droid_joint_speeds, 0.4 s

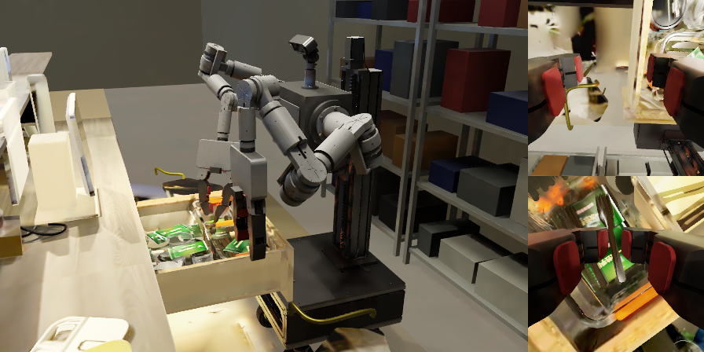R joints 18 85 -14 -111 -96 -60 -124, 448 -50 -106, 23 29 -93, 80 -60 1, 32. L joints -157 -60 129 -107 -79 133 -66, 456 441 8, 0 1 -100, 0 -100 -1, 106. Torso joints 366. Base. Camera 826 1628 676, -31 -89 -34, -94 33 0

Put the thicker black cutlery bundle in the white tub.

[0.01, 0.05, -0.07, 0.05, -0.02, 0.07, 0.02, 0.52, 0.00, 0.00, 0.00, 0.00, 0.00, 0.00, 0.00, 0.00, 0.000, 0.000, 0.000, 0.000]
